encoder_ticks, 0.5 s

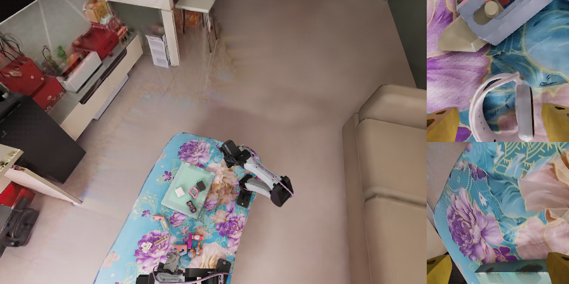R joints -27 44 36 -46 7 98, 187 -368 132, 46 -37 -80, -65 48 -59, 74. L joints 20 94 50 -52 19 108, 237 283 23, 2 -33 -94, -100 -6 0, 68. Camera 32 241 1269, 19 -50 -84, -94 -35 0
1742,2547,2452,1527,2130,3158,74,2278,3118,2617,1460,2260,3275,68

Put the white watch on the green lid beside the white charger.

1742,2547,2452,1527,2130,3158,74,2275,3125,2611,1471,2265,3260,69
